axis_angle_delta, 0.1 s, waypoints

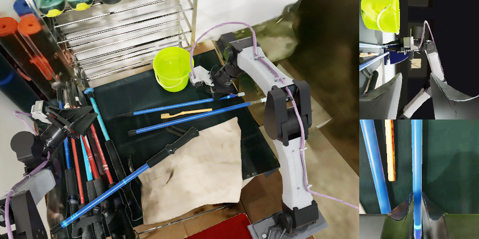R 471 -290 22, 4 49 -87, 98 -20 -6, 9. L 505 120 162, 53 -85 5, 4 8 100, 40. Camera 68 17 886, 39 -16 -91, -39 -92 0

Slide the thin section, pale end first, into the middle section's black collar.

right position: -0.5 -0.2 6.8; rotation: -0.20 -0.97 -0.12 2.8; gripper: 0.0
left position: 0.0 0.0 0.0; rotation: 0.25 -0.54 -0.80 0.6; gripper: 3.9
